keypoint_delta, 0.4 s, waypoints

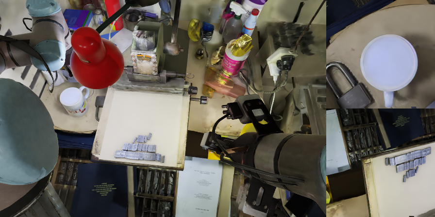R 116 490 165, -28 87 40, -89 -39 23, 45. L -314 711 505, -3 100 0, -81 -2 59, 48. Camera 877, 0 88 47, 100 0 0

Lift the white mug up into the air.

R500500500505502499496498501 L493589500503500497496500503
